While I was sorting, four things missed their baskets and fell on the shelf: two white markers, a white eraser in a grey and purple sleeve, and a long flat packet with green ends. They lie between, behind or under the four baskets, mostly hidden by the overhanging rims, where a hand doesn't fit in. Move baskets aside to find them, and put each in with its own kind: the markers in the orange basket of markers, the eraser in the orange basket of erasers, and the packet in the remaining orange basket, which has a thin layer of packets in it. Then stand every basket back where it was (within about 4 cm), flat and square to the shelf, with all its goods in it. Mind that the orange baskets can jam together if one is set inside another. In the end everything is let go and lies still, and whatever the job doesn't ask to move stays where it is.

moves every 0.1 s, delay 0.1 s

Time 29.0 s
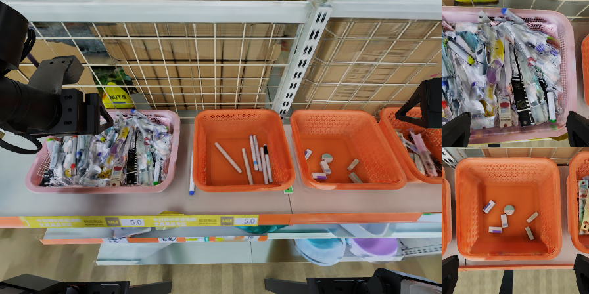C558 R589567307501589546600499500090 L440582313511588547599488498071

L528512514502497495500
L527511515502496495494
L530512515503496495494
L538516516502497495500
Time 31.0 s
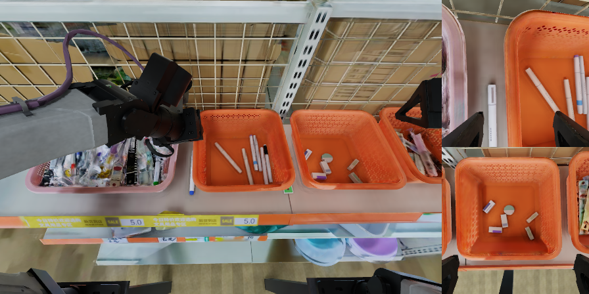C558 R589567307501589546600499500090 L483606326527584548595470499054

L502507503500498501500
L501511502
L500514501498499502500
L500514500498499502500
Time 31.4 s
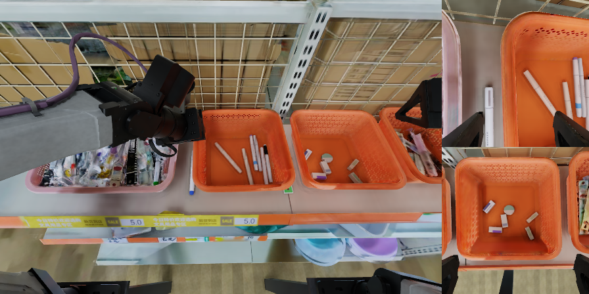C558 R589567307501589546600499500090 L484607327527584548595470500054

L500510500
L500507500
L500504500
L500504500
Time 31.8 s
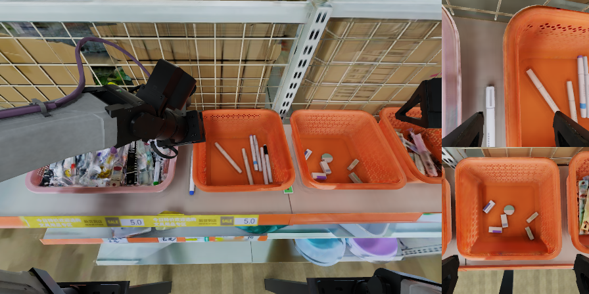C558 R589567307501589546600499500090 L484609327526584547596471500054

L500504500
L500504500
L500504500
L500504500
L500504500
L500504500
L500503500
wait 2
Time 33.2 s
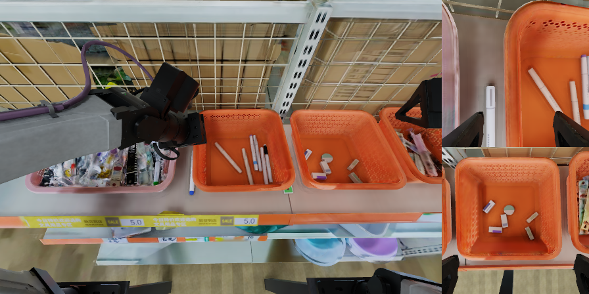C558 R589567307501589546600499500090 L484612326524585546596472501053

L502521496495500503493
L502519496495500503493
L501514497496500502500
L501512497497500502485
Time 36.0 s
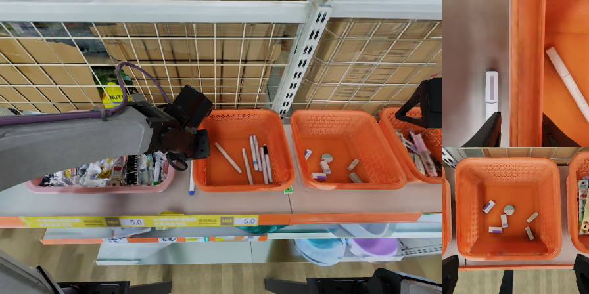C558 R589567307501589546600499500090 L486625323518591536598479504026

L501498501500501499474
L501498501500501499474
L501498501500500500487
L501498501500500499487
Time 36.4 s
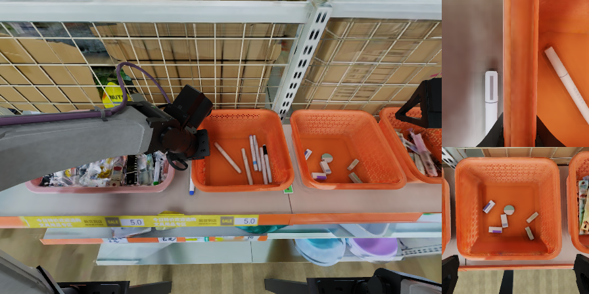C558 R589567307501589546600499500090 L486625323518591536598479504013

L501498501500500499487
L501498501
L501498501
L501498501
L501498501
L501498501
L501498501
L501498501
L501498501
L502492500
L502487501
L502474500
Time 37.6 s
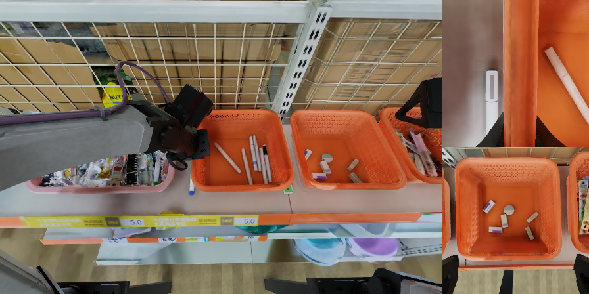C558 R589567307501589546600499500090 L486625322518592535598480504013

L502462501
L502451498503500498490
L502442497504500497490
L501436494505500496490
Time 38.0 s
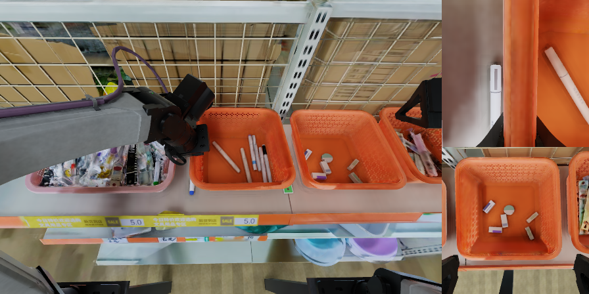C558 R589567307501589546600499500090 L485619322515593532598482505013

L502447495505500496490
R494503500 L502449493505500496490
R487506500500500501500 L501450490504500497490
R482508500499500502500 L500444489504500497490
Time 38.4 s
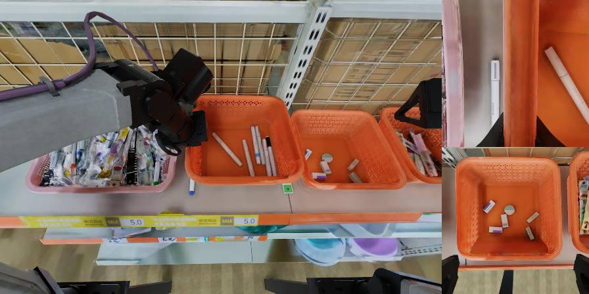C558 R587569307500589545600499502090 L485605319516593532598482504013

R487504500 L501450493505499496490
R481506501501502502492 L499449493505499495490
R473511500501502503492 L497450491504498496490
R463515500501501504495 L496446490504498496490
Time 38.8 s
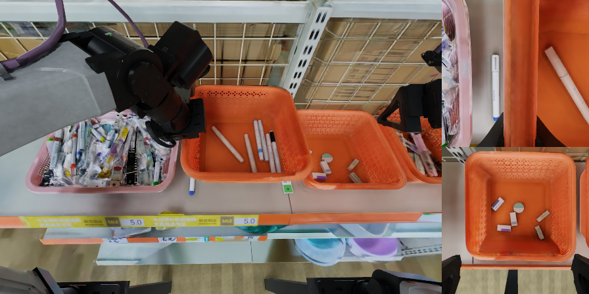C558 R579573307497590543600501504082 L484594317516593532598482503013

R475509501501503504500 L497454492505498496490
R476508503502505504494 L489462493505499496490
R473510504502505504495 L479470493504499497490
R465515503501503504500 L473471494504499497490
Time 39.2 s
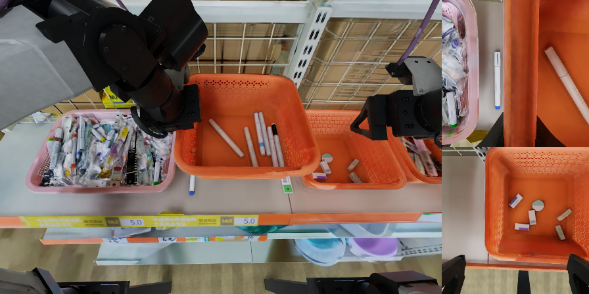C558 R569578307493591542600505505077 L482585314516593532598483503014

R475509503501504503500 L479474497505499496490
R476509505502505503494 L475479498506500496490
R473511505502505504494 L472485498505501496490
R464518504500503504500 L464490498504502496490
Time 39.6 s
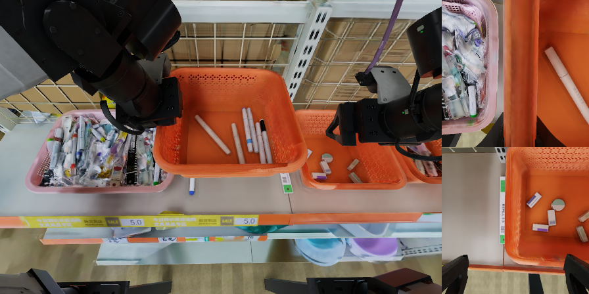C558 R559582307490590542600508505071 L473581314515593534598483505014

R474513505500504504500 L474490500505502496490
R475513507500505504494 L476490499505503496490
R472514507500505504494 L475491499505504495490
R464518505500503504500 L470492498504504495490
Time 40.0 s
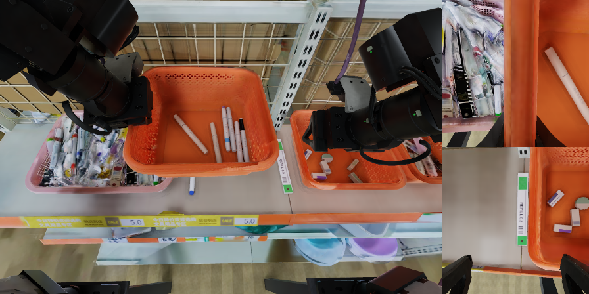C558 R549587307487590541599512505066 L462581313514593533598483506014

R473514505500503503500 L477491500505503496490
R474514506500504503494 L479490500506504496490
R471514507501504503494 L477492498505504496490
R463518506500503504500 L470494498504504495490
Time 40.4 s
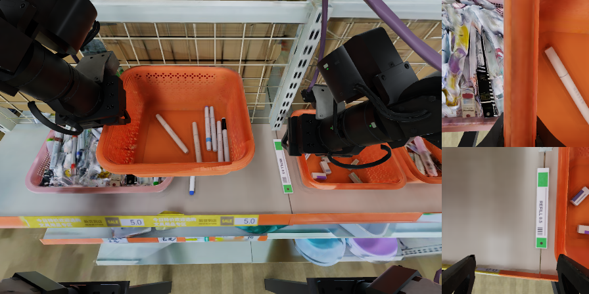C558 R539591308484590540599515505060 L451581313514593534598483506014

R472515504500503503500 L477492500505503496490
R473514506500504503495 L479493498505505496490
R471514506501504504495 L478494497504506496490
R462519505500502504500 L471495496504505496490
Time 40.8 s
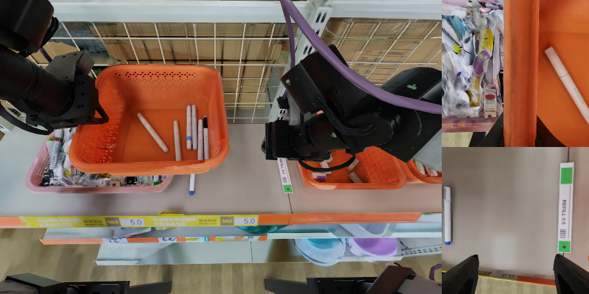C558 R528597308481590538598519505056 L440580314514593535598483507014

R472515505500502503500 L478494497505504496490
R472514506500503503494 L481495496505505496490
R470514506501503504494 L479495496504506496490
R461517505500502504500 L473495496504506496490
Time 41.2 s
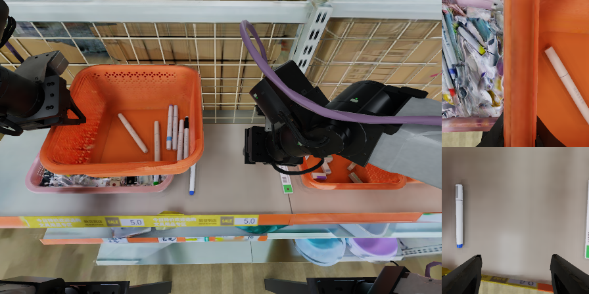C558 R518602308478591537598522505050 L429580313514593535598483507014

R470512506501502504500 L480495497504505496490
R470510508501503504494 L483495498504506496490
R465507509502503506494 L481495498504506496490
R457511509502502506500 L475495499504506495490
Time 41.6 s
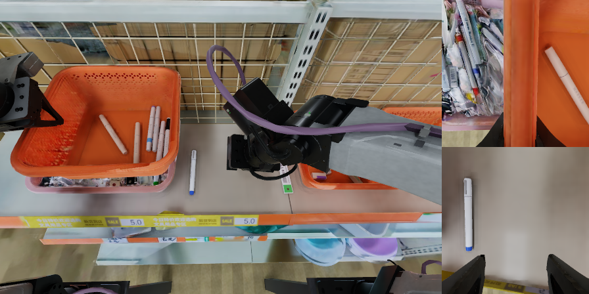C558 R510608307477591535597523504046 L420580313513593536598483508014

R466507508502502505500 L481495501504505496490
R466506509502502505494 L482494503505506496490
R464505509502502506494 L480493502505506496490
R455509509501501507500 L474492502505506495490
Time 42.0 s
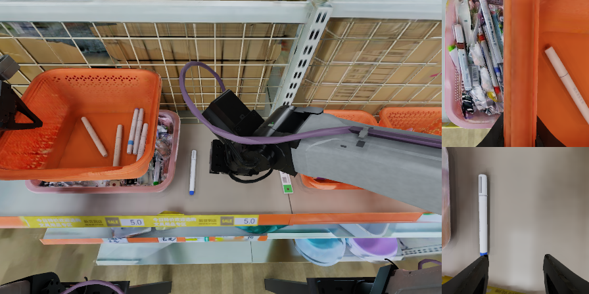C558 R499614308473590534596527504039 L408581312513593535598483507014

R466508507501501505500 L482493503505505496490
R472512506500502504500 L482495503505506496490
R474514505500502503500 L479495501505506496490
R472517505 L474494502505505495490
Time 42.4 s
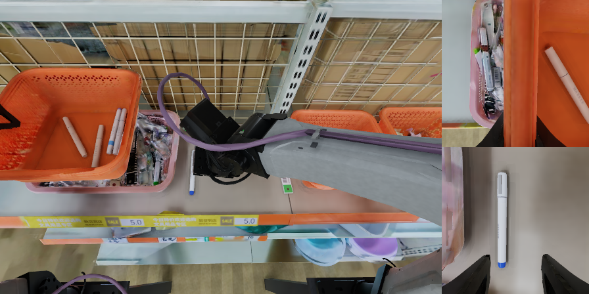C558 R490619309471590533595530504039 L397580311513592536598483506014

R478518504499501501500 L468495502504504496490
R486514504 L473495502504505496490
R491509506500501500500 L478496502504506495490
R492505505 L488496501504505495490
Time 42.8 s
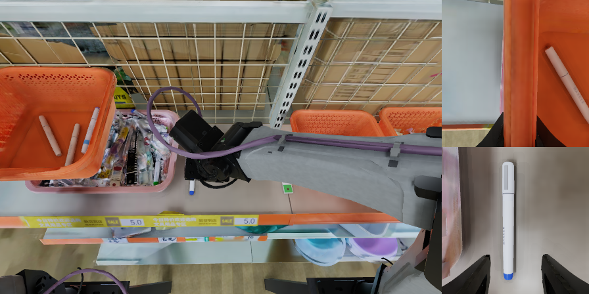C558 R487625308472591531596529503039 L384580312512592537599485507014

R493503505 L497501502504505494490
R494501504 L504505503503504493490
R494499504 L505507504502504492490
R495499503 L505509504502503492490
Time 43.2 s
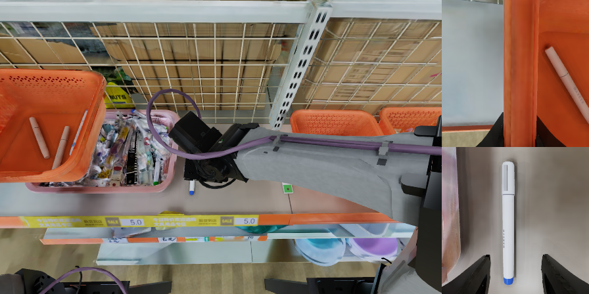C558 R486627309472591531596529503039 L379582312513592536599484505014

R495499503 L505508504502502493490
R495499503 L506506504503501494490
R495499503 L507506504503501493490
R495499503 L508509504502501493490
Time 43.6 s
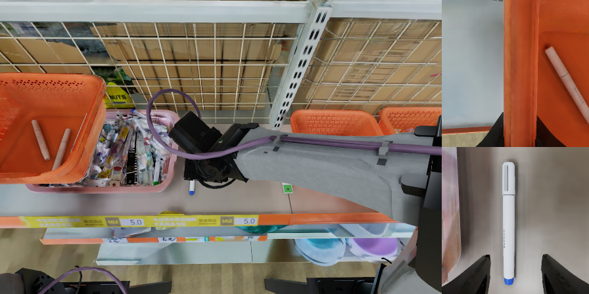C558 R486627309472591531596529503039 L378584312514593535598483504014

R495499503 L508510504502501493490
R496499502 L509508503502501493490
R498500501 L509505503502501493490
L509503503503501493490
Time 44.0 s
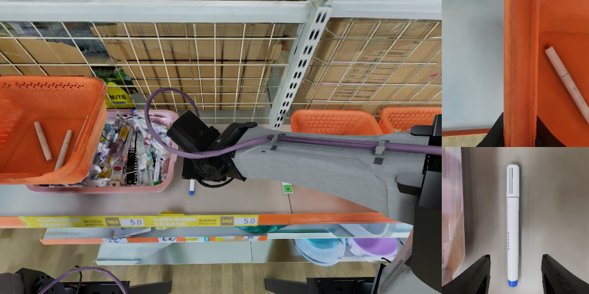C558 R485626309471590532595530503039 L378586313515593535598483504014

L509502502503501493490
L510501502503501494490
L510501502503501494490
L510501502503501494490
L510501502502501493490
L510502501502501493490
L509501501502501494490
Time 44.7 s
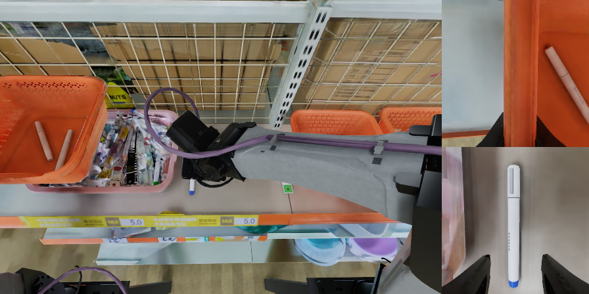C558 R485626310471590532596529503039 L378586313516592535598482504014

L508501500502501494490
L508501500501501495490
L508502500501500495490
L508502500501500495490
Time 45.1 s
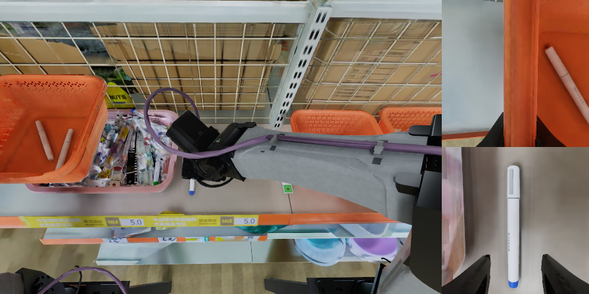C558 R485626310471590532596529503039 L378586314516592536598481503014

L508502500501500495490
L507501500502500495490
L507500501502500495490
L507500501502500495490
L507500501502500495490
L507500501502500495490
L507500501502500495490
L507500501502500495490
L507500501502500496490
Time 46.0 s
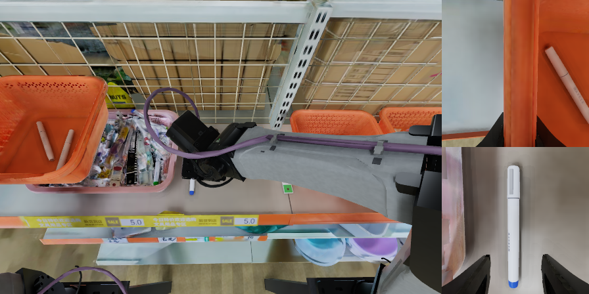C558 R485626310471590532596529503039 L379587313517592535598480503014

L506500500501500496490
L504499500
L503498500
L503498500
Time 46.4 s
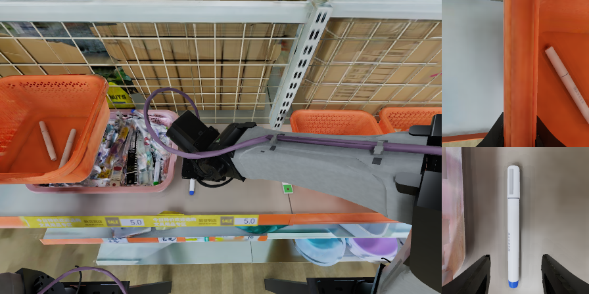C558 R485626310471590532596529503039 L379587314519591536598478503014

L503498500
L502498500
L502498500
L502498500
L502498500
L502498500
L502498500
L502498499
L502499499
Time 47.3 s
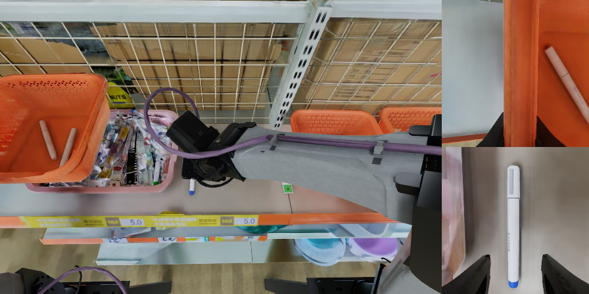C558 R485626310471590532596529503039 L380587314520591536597477503014

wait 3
R497506501
R495512503
R492518504
R491519504
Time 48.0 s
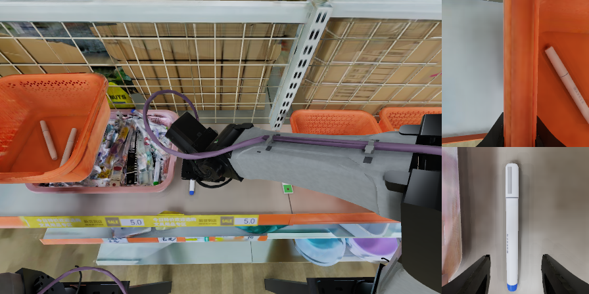C558 R484630310473591531596528503039 L380587314521591536597477503014

R490515505
R490510506502500503500
R492504506502501503500
R493503505502501503500
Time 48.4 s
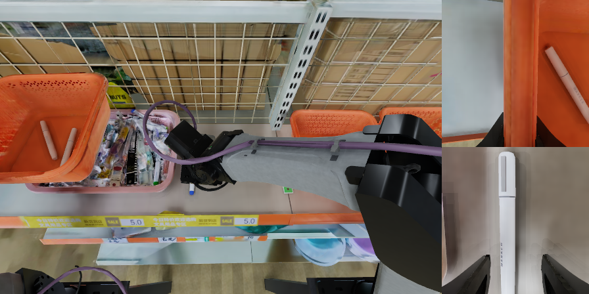C558 R483635310473591530596527503039 L380587314521591536597477503014

R493503505502501503500
R493505504502500502500
R494506504
R494505503
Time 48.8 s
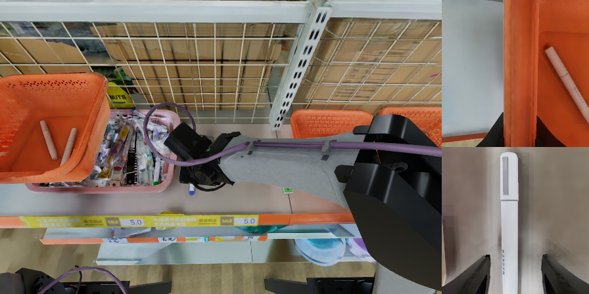C558 R482637310473591531596528502039 L380587314521591536597477503014

R494504504
R496503503
R497503502
R499504501
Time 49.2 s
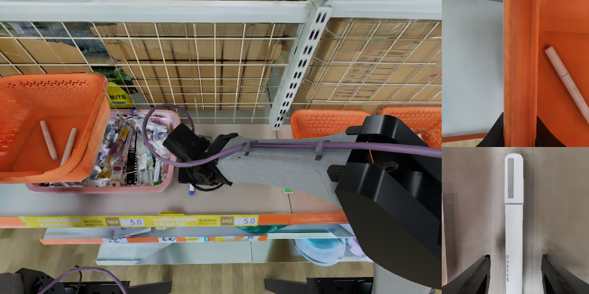C558 R481637311472591532596529503039 L380587314521591536597477503014

R499504501
R499504501
R499504500
R499504500
R500504500
R500504500
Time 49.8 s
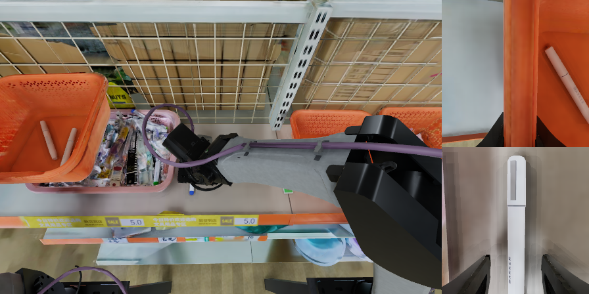C558 R480637312472590532596529503039 L380587314521591536597477503014

R500504499
R500504499
R500504499
R501504499
R499507499499500500488
R499510499499500500488
R498512499499500500494
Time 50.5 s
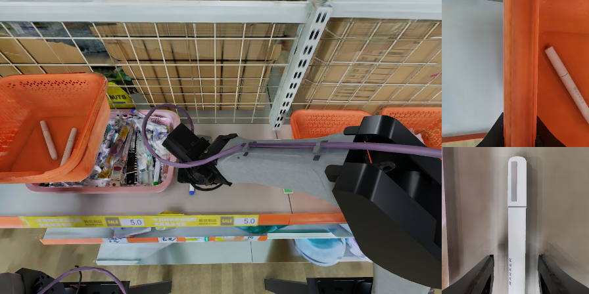C558 R480638312471590533596529503028 L380587314521591536597477503014

R498513498
R500513497498500499492
R503513495498500499492
R504513494497500498495
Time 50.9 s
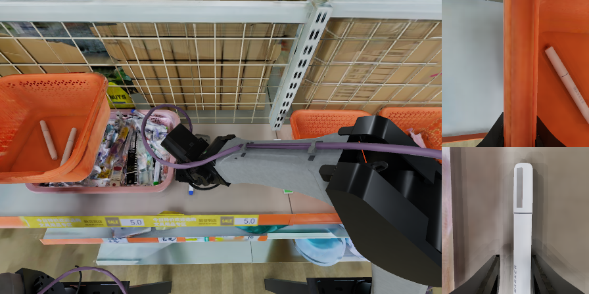C558 R479638313470589535595531503020 L380587313521591536597477503014

R504512494497500498500
R505512493497500498500
R505512493497499498500
R505512493497499498480
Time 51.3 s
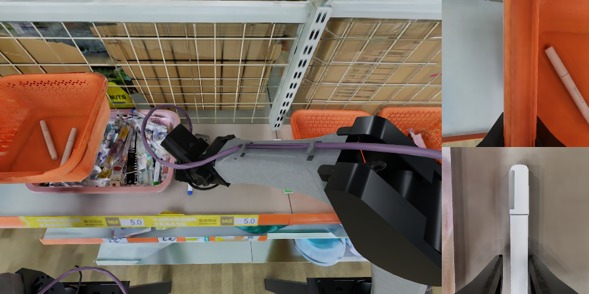C558 R478638313470589535595531503020 L380587313521591536597477503014

R505512493497499498480
R505511493497499498488
R506511493497499498488
R505511493497499498488
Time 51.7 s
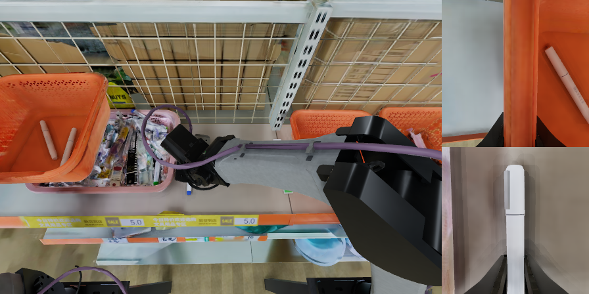C558 R478638313470589535595531503012 L380587313521591536597477503014

R507508493497499498490
R508504493497499498490
R508504493497499498490
R508505493497499498490
R508505493497499498490
R508505493497499498490
R508505493497499498490
R508505493497499498490
R508505493497499498490
R507505493497499497490
R506504494497499497490
R506504495497500497490
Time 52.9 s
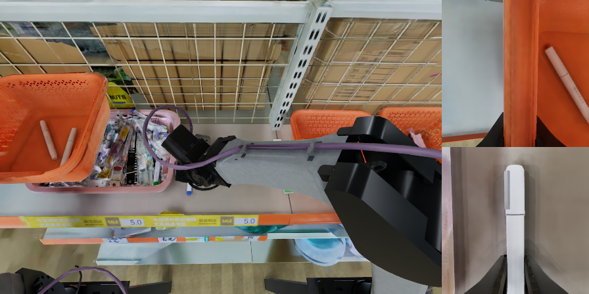C558 R478638313469588535595532503012 L380587313521591536597477503014

R506504495497500497490
R507504495497500497490
R507504495497500497490
R506504495497500497490
R506504495497500497490
R507504495497500497490
R507504495498500497490
R506504495498500497490
R508498494497500497490
R511492494497500497490
R514478493497500497490
R516463493
R511461496
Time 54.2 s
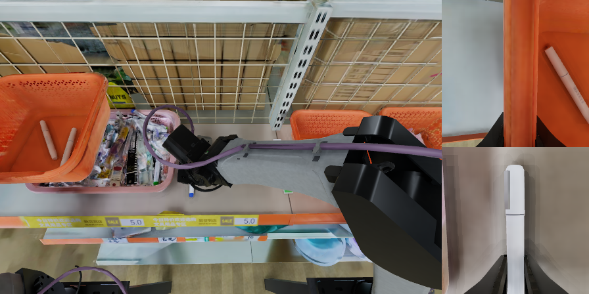C558 R481637311472591531596529502012 L380587313521591536597477503014

R507451502502499504490
R505445506503500505490
R505439509504500506490
R501448510504500506490
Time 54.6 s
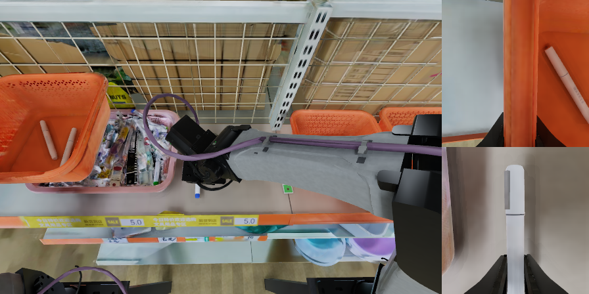C558 R486627308474592528596527501012 L380587313521591536597477503014

R499445511505500507490 L506500500
R500443511504499506490 L513500501
R503436511504499506490 L518500500
R500443511505500507490 L515500502
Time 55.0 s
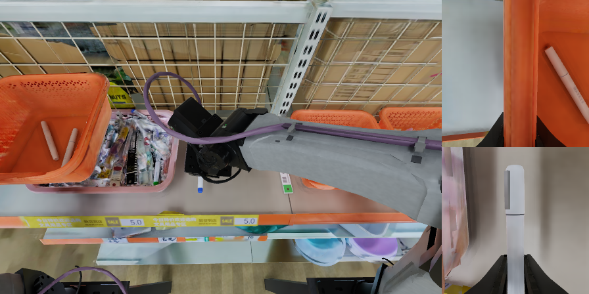C558 R488617309473592527596528501012 L383587313521591536597476503014

R502443509505500507490 L520500503
R504443507504499506490 L527502503
R505437508504499506490 L536502503
R503444509505500507490 L525501503
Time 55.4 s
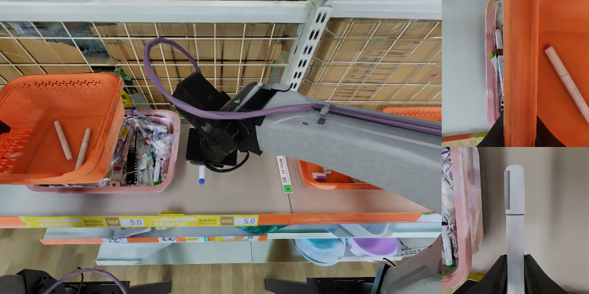C558 R490607309471592527595530501012 L391587313523591536597475502014

R504443507505500507490 L522501504501497503490
R506443505505499506490 L523503505500496503490
R507437507505499506490 L529504505500496503490
R505445507505500506490 L521502506500497503490
